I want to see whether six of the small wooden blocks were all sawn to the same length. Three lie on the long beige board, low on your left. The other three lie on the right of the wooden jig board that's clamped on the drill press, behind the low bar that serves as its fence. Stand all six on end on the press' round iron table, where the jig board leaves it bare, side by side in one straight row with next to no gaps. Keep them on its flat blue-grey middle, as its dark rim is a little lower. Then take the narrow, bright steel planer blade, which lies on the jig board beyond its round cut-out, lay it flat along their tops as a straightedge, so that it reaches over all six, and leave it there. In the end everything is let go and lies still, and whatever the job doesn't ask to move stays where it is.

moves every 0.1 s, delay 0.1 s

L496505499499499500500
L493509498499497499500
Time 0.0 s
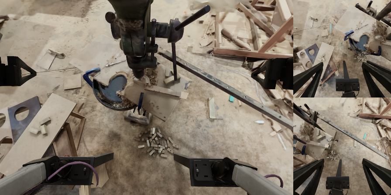C569 R588574299501588548600500498090 L411577304502590544600499498090

L483523495497494498500
L473533491495490496500
L463544488494487495500
L458550488495486494500
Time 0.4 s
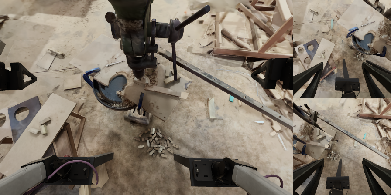C569 R588574299501588548600500498090 L404586302500592538600497507090

L455555488495485493500
L453557490495484493500
L452560492494484493500
L451562493494484493500
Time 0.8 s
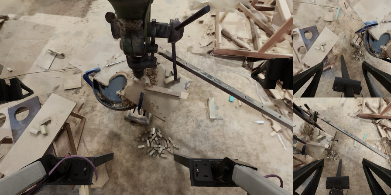C569 R588574299501588548600500498090 L388605295499596529595492529090

L451562492494484493500
L450562492494484494500
L450562491494484494494
L450563490493483494494
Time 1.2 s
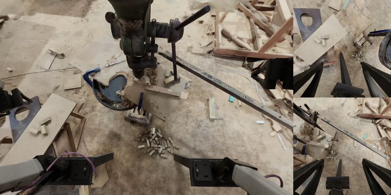C569 R588574299501588548600500498090 L371626291502598519587489548089

L450564488492482494490
L448563487492481495493
L444560489492480496489
L444559488492479496492
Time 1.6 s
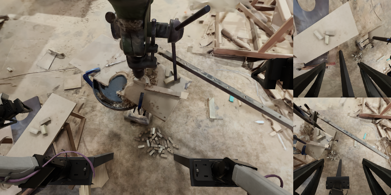C569 R588574299501588548600500498090 L356649287508599510575487564077

L446561487491478495488
L449562485490478494491
L453561483489478493488
L458560481488479492492
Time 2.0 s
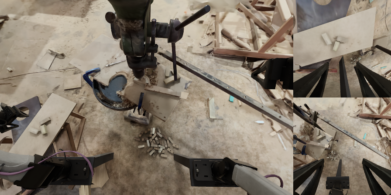C569 R588574299501588548600500498090 L336670285511599505560490579062

L467553480488480491490
L476548479488482490494
L487537479489485489493
L494531480490487489500
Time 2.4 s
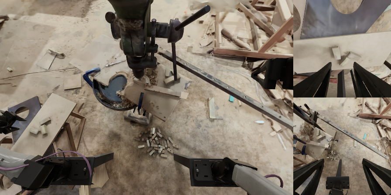C569 R588574299501588548600500498090 L321686283512599501546494589051

L503521482491490490500
L509515483492492490500
L515508485493494490500
L515505487495496492500
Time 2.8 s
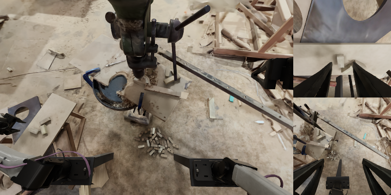C569 R588574299501588548600500498090 L315694281515599497537497593047

L515504487495497492500
L515504488496497493500
L514504488496497493500
L514504488496497494500
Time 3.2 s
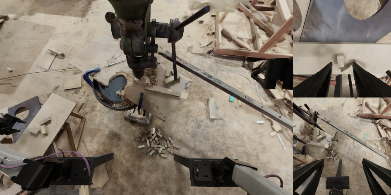C569 R588574299501588548600500498090 L315694281517599496536497593047

L512504489496498494500
L510504492497499495500
L507503496498499497500
L503500499
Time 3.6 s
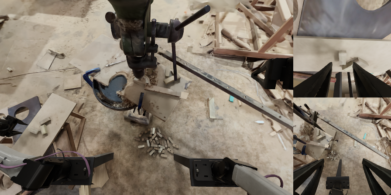C569 R588574299501588548600500498090 L318696278522597494534499594047

L498498501
L497497502
L497497502
L497497502
L498498502
L497498502
L498498502
L497498502
L498498502
L498497502
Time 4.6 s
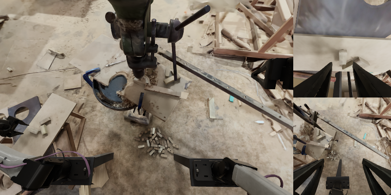C569 R588574299501588548600500498090 L319696278523597493533499594047

L498497501
L498497501
L498496502
L498496502
L498496501
L500501500
L503505500
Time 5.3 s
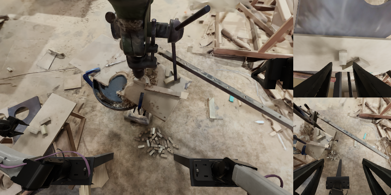C569 R588574299501588548600500498090 L319697278523597493533499594047

L504512500500501500500
L504516500
L501515501
L504518499499500499500
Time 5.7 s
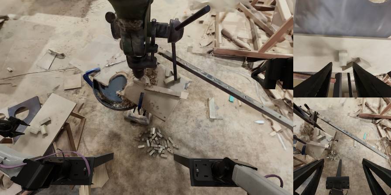C569 R588574299501588548600500498090 L320698277522597493533499594047

L506520498499500497500
L508523498499500497500
L510526497498500496500
L514525495498500495500
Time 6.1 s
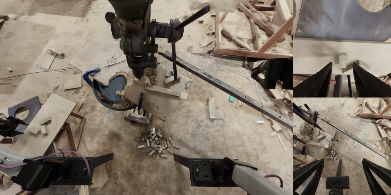C569 R588574299501588548600500498090 L318698278519598494533499594047

L513526495498500495500
L513526495498501495500
L512525496498501495500
L513523495498501495500
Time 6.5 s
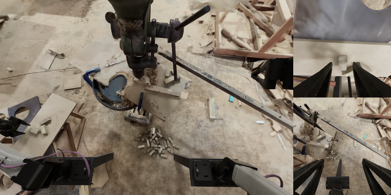C569 R588574299501588548600500498090 L318701278520598494533499594047

L514520495498500495500
L514518495498501495500
L514517495498501495500
L514517495498501495500
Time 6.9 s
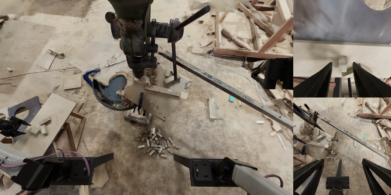C569 R588574299501588548600500498090 L318702278520598494533499594047

L513515495498500495500
L510510497499500497500
L504503499
hold
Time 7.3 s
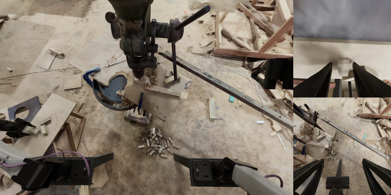C569 R588574299501588548600500498090 L321706277524597492533499594047

L500498501
L499498501
L498498501
L497497502
L497497502
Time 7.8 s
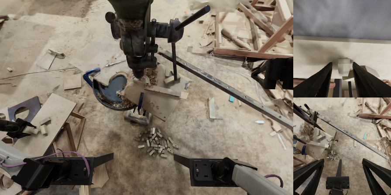C569 R588574299501588548600500498090 L322707276525597492533499594047

L497497502
L496496503
L496496503
L496496503
L496496502
L496496502
L496496502
L496496502
L496496502
L497496501
L497497501
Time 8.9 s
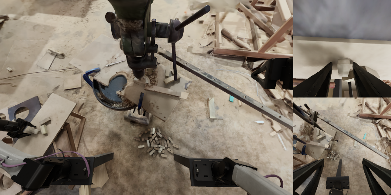C569 R588574299501588548600500498090 L322707276524597492533499594047

L498498500
hold
L501501499
L502501499
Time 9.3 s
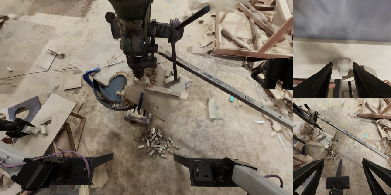C569 R588574299501588548600500498090 L321706277523597493533499594047

L502501499
L502501499499500499467
L502501499499500499467
L502501499500500499482
L503503499500500499491
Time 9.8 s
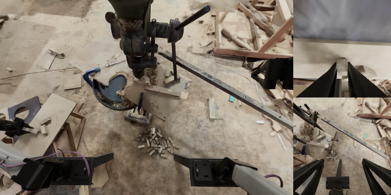C569 R588574299501588548600500498090 L320706277523597493533499594023

L504503498499500498492
L504503498499500498492
L503503498
L503504499
L501501500500500500490
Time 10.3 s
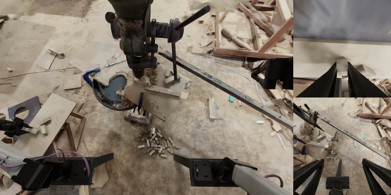C569 R588574299501588548600500498090 L320705277523597493533499594023

L497496501501500501490
L490483504502500504490
L484469507503500506490
L482452508503500508490
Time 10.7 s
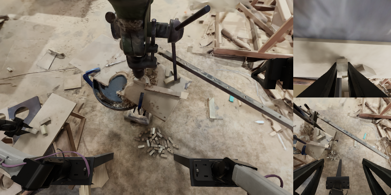C569 R588574299501588548600500498090 L321704277524597492533499594023

L479439510504501510490
L491440513507503510490
L505448517510506510490
L521460521512509508490
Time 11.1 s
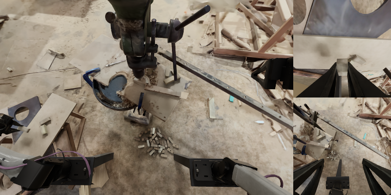C569 R588574299501588548600500498090 L319688279518598495534498594022

L526467528515512509490
L528466534518514511490
L530462538521515512490
L534455543524517513490
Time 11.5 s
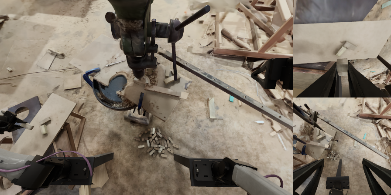C569 R588574299501588548600500498090 L333678283516599503543491590022

L537452547527518514490
L542450549528519514490
L545449550529520514490
L547449550530520514490
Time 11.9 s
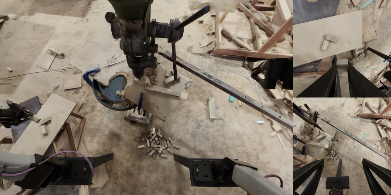C569 R588574299501588548600500498090 L349666291511598518557479580022

L549449549530520513490
L551449548530520512490
L554450546529520511490
L558451543530520511490
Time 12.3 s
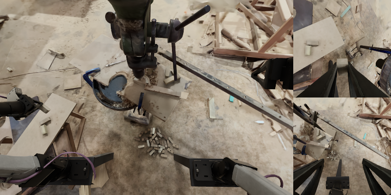C569 R588574299501588548600500498090 L371650303508591540576468557022

L562453540530519510490
L565455536530518510490
L566456535530518509490
L568458532530517509490
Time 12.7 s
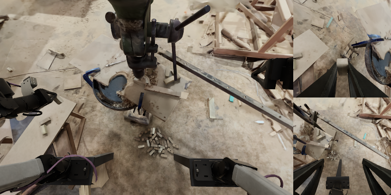C569 R588574299501588548600500498090 L391640311511582556587465534022

L569459530530517508490
L570460527531515508490
L568460526531514508490
L568460527532513508490
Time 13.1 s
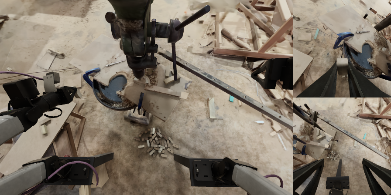C569 R588574299501588548600500498090 L422632316524568570594467500022

L567459528533513508490
L563463530534512507490
L558469531533511505490
L547480533531509504490
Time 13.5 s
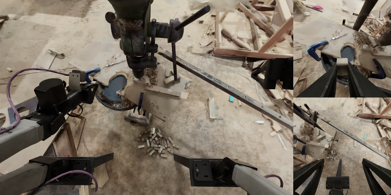C569 R588574299501588548600500498090 L447627319536554576593477472022

L540482534531509504490
L529487537531509503490
L524488539532510502490
L520487539531510500490
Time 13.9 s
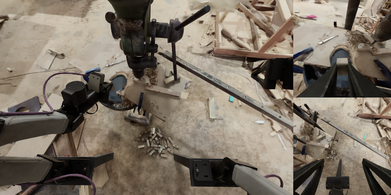C569 R588574299501588548600500498090 L459635325542547578590487459022

L519485535530510499490
L515477528527509498490
L510474521523507498490
L505475513518504498490
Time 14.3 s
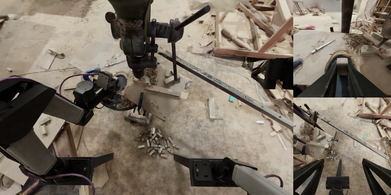C569 R588574299501588548600500498090 L465641333548536580587494451022

L502476509515503499490
L501479507512502499490
L501481506511502499490
L500482506510501498490
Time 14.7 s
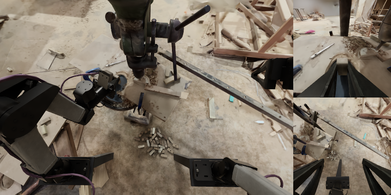C569 R588574299501588548600500498090 L465639334550532581586497449022

L500482506510501498490
L500484506509501498490
L500486504507501499490
L500489503505500499490
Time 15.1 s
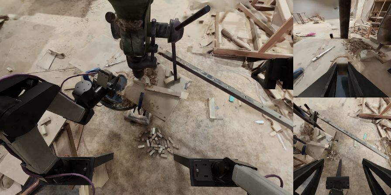C569 R588574299501588548600500498090 L465637335551527582585499448022

L500493501503500499490
L500496501
hold
hold
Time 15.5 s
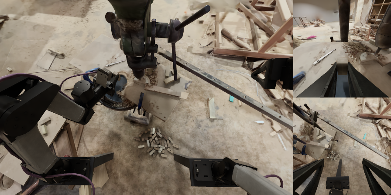C569 R588574299501588548600500498090 L466634336551523583585500447022

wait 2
L501504502
L502507504
L504510507
L504512507
L504510506
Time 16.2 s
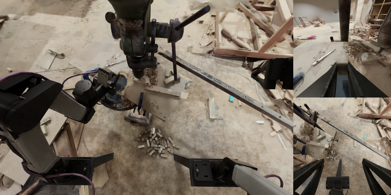C569 R588574299501588548600500498090 L466636337551523583585500447022

L504508504
L504507503499500500490
L504507503
L504508502
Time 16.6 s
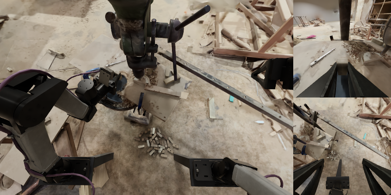C569 R588574299501588548600500498090 L467638339551524583585500447022

L504510501498500501490
L503510500
L502508500
L502509500
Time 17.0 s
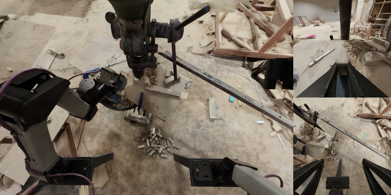C569 R588574299501588548600500498090 L467640340551524583585500447022

L502510499498500501490
L502507499
L502505499
L502506498
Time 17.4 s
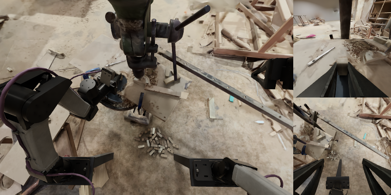C569 R588574299501588548600500498090 L467641340551525582585500447022

L503505498
L503505498
L501505498
L501505498
L501505498
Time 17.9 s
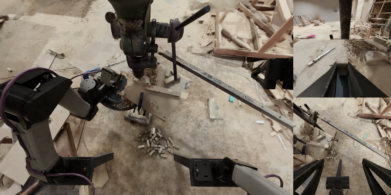C569 R588574299501588548600500498090 L467641340551524582585500447022

L501505498
L501505498
L500505498
L500505498
L500505498
L500505499
L499505498
L499505498
L499505498
L499505499
L499504499
L499505499
L499505499
L499504499
L499504499
L499504499
L499504499
L499504499498500501521
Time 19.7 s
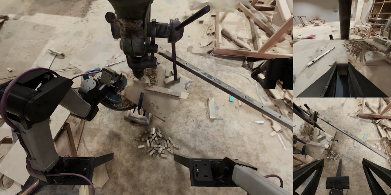C569 R588574299501588548600500498090 L468641340551524583585500447022

L499504499498500501521
L499502499499500500515
L501485504505500498500
L502478507508500497500
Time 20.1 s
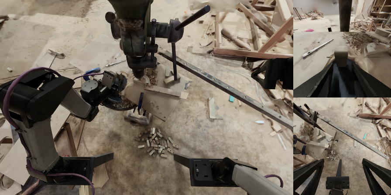C569 R588574299501588548600500498090 L467648338550533580585498447042

L502478507508500497500
L502479507508500497500
L502480506507500497500
L502478506507500497500
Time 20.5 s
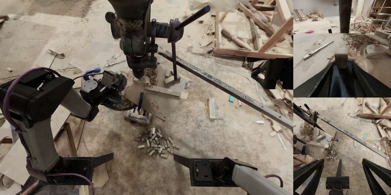C569 R588574299501588548600500498090 L467646339550531581585499447042

L502476506507500497500
L497471496506499498500
L491468485504499498500
L476473475500497502500
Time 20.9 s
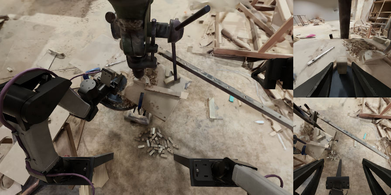C569 R588574299501588548600500498090 L467640339551525582585500447042

L465480472497496506500
L450496478492494513500
L444512483487494519500
L443524484483495523500
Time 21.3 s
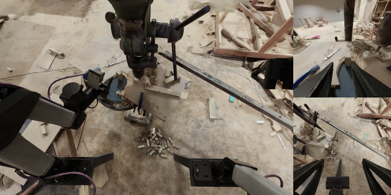C569 R588574299501588548600500498090 L455629332544526586588506453042

L444533480479496524500
L442537475477497525500
L440539473475497526500
L435539471474496528500
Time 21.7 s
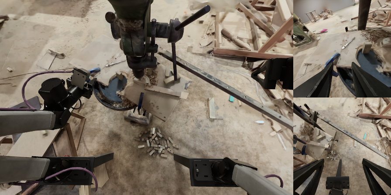C569 R588574299501588548600500498090 L435631330528543586589521461042

L431536471473495529500
L425534471473495530500
L422533470472495531500
L423538467470497529500
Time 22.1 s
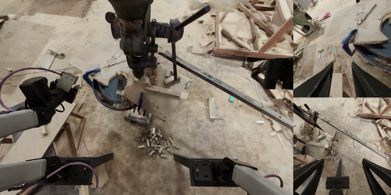C569 R588574299501588548600500498090 L412638325505564577585538463042

L426542466469499527500
L430550464466501523500
L433555462464503520500
L438558462463505516500
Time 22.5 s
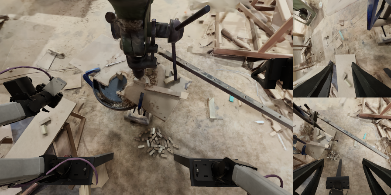C569 R588574299501588548600500498090 L387648318481579558575550456042

L441559462462507514500
L447563461461508510500
L451565459460508507500
L455565458460508505500
